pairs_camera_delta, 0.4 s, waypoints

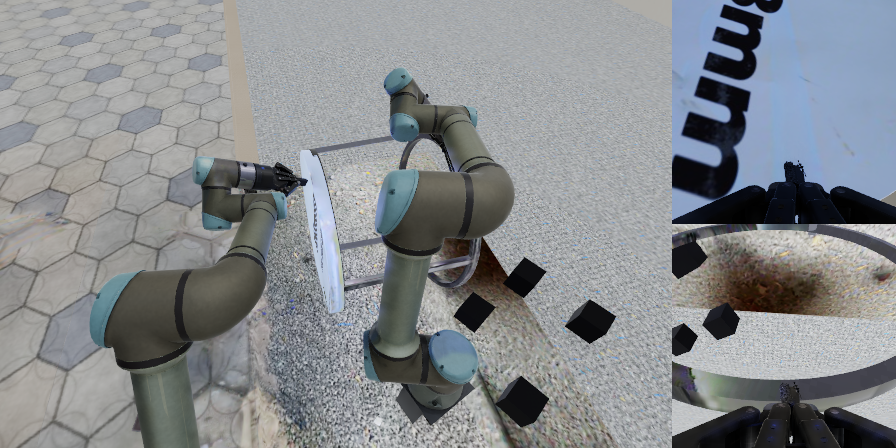R 355 -270 1125, 61 38 69, -27 -72 63, 1. L -106 -134 1065, 81 1 59, -35 -80 49, 1. Camera 1321, 0 -63 -77

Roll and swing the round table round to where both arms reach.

R: position x=+1 y=+5 z=-5 grip=-1 | L: position x=+2 y=+3 z=-4 rotation rx=+1.5 ry=+0.3 rz=+0.8 grip=-1
